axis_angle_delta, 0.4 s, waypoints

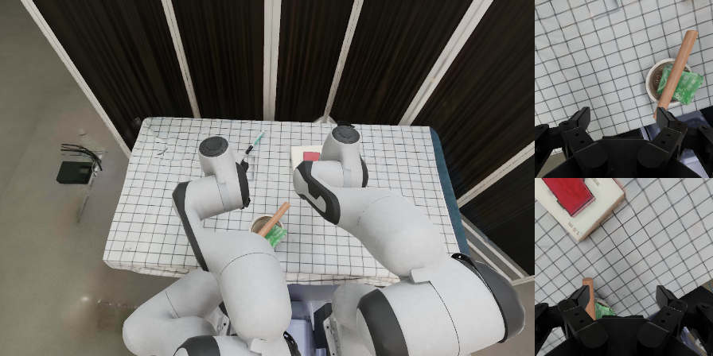R 386 -139 216, -1 3 -100, -61 -79 -2, 85. L 340 166 232, 3 -2 -100, -35 -94 1, 85. Camera -86 44 1150, 49 0 -87, 2 -100 1

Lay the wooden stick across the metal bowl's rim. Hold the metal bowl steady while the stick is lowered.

right position: -1.3 -1.6 0.6; rotation: -1.00 -0.03 0.00 1.8; gripper: 8.5
left position: -0.7 0.4 -0.4; rotation: 0.46 0.83 0.33 1.6; gripper: 8.5
